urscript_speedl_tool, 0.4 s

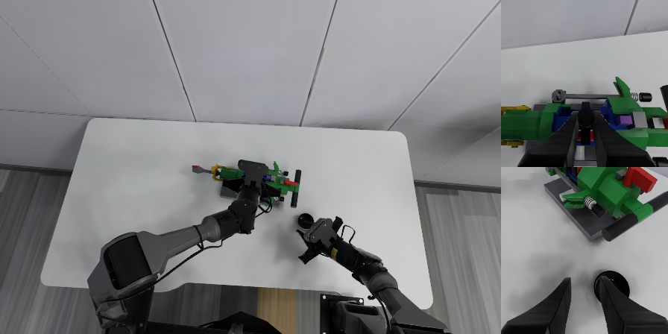R 156 871 159, -51 67 53, 72 0 69, 29. L 9 819 307, 13 70 70, 98 2 -20, 16. Camera 958, -1 92 38, 100 1 0

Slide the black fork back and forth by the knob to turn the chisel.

speedl(in_tool([0.000, 0.000, 0.000, 0.00, 0.00, 0.00]), a=5) # right
rq_move(179) # right
speedl(in_tool([-0.005, -0.070, 0.007, 0.13, -0.04, -0.02]), a=5) # left
rq_move(255) # left
